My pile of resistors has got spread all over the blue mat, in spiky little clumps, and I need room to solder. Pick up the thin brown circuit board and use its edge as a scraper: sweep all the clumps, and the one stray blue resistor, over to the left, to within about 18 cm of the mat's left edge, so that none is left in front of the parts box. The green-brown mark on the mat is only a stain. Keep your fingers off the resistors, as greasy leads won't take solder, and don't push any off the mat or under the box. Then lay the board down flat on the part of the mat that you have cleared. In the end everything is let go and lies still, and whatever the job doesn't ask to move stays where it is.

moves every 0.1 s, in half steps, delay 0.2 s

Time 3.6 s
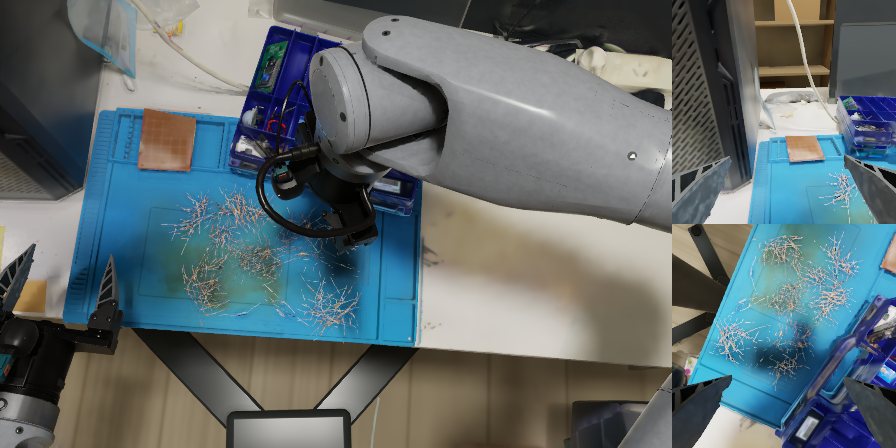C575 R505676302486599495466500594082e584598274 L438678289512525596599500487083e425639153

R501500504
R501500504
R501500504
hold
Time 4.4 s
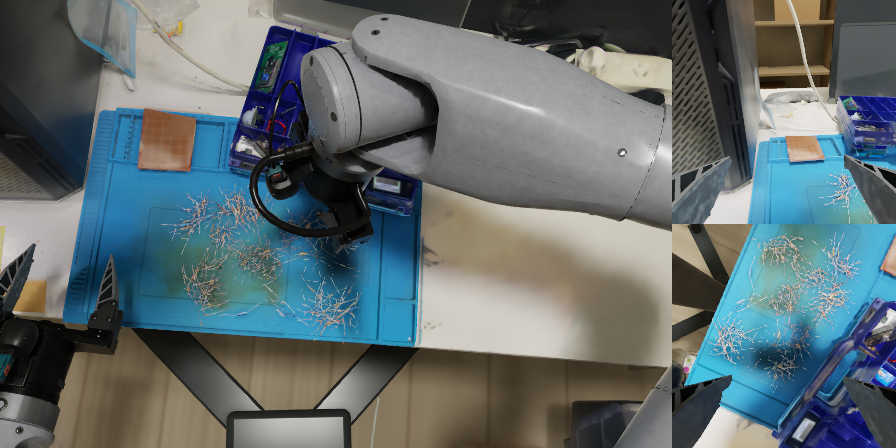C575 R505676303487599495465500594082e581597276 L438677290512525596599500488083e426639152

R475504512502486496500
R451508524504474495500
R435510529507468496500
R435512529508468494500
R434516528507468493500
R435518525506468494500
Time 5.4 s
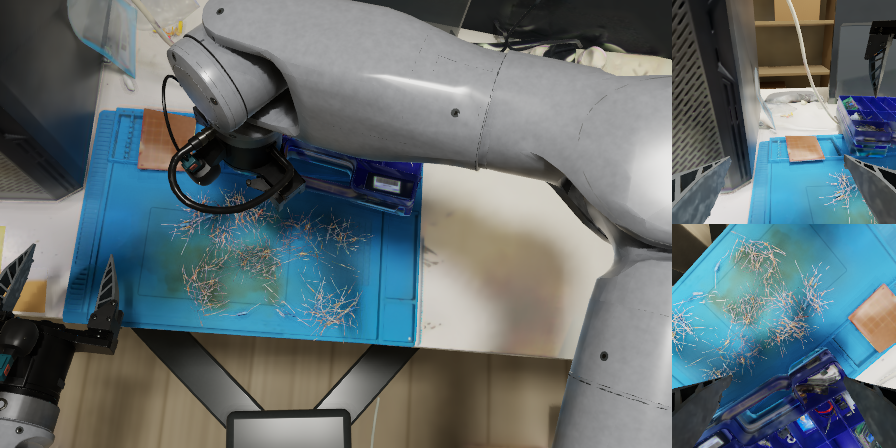C575 R482680315495600501429496571082e554597285 L438677290512525596599500488083e426639152

R439532524507468493500e415504502
R440530529507468493500
R441534528507468496500
R444540524507468496500
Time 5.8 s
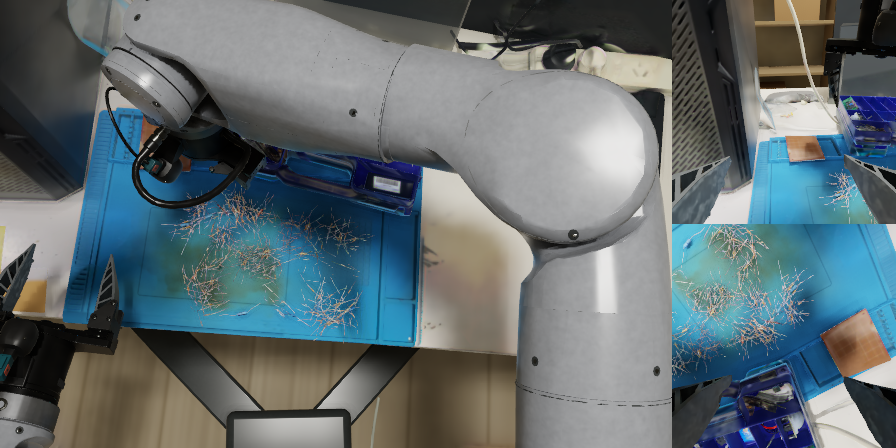C575 R470686322499600506415496552082e539599286 L438677290512525596599500488083e426639152

R446546524507468496500
R450550522506470494500
R458552516506472494500
R465548512505476497500
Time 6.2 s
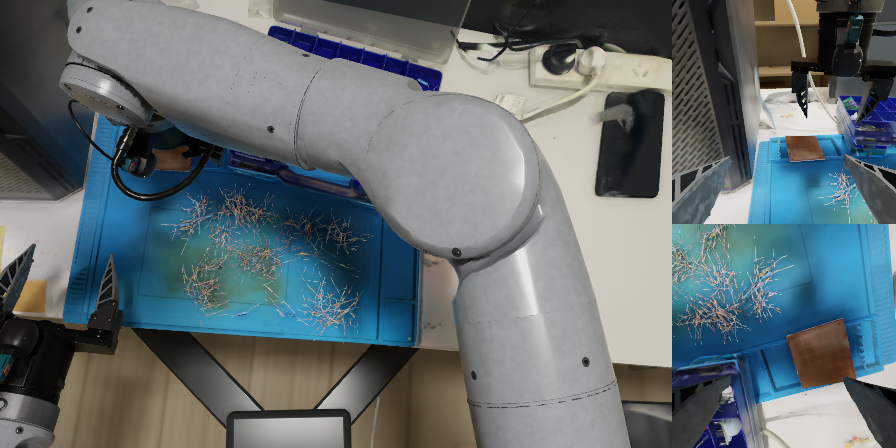C575 R461693328501599511405497531082e525605284 L438677290512525596599500488083e426639152

R474540508503480498500
R485524503502490499500
R488522501500492500500
R491524504502490499500
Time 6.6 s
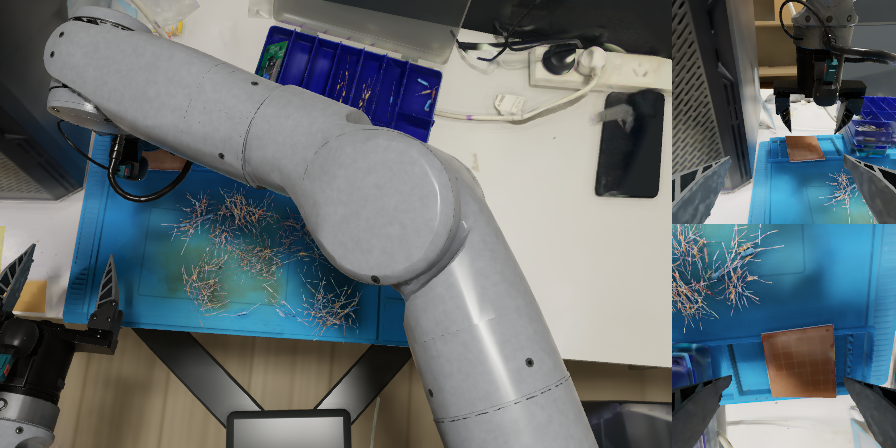C575 R456700331502599515402499518082e517611282 L438677290512525596599500488083e426639152

R492524503501490497500
R492520498499492498500
R493516500500494500500e498524497
R494516499e502524499
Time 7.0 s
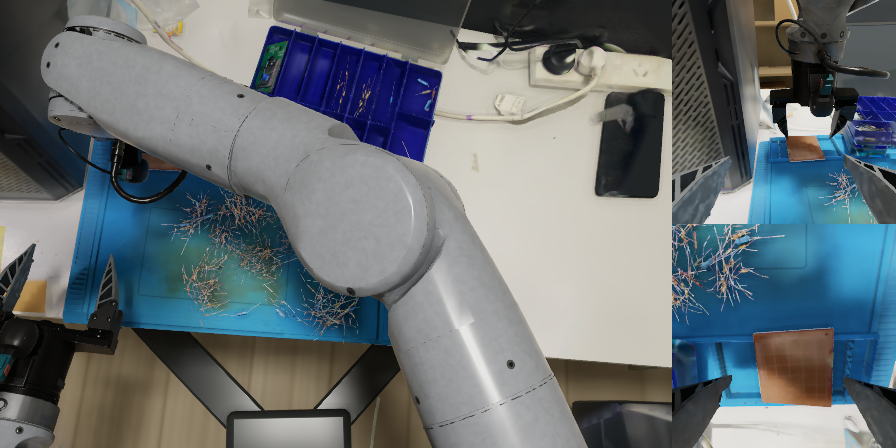C575 R455704332502599516401500511082e514614280 L438677290512525596599500488083e426639152

R494516494498496501500
R497514499
R494514499500494500500
R494512499
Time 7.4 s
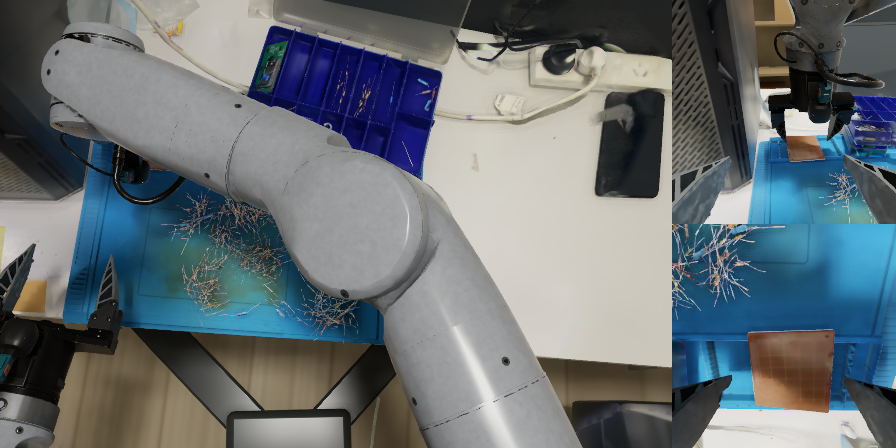C575 R454706333502598517400501508082e513617280 L438677290512525596599500488083e426639152

R496508498
R498504497
R498502497
R498502497
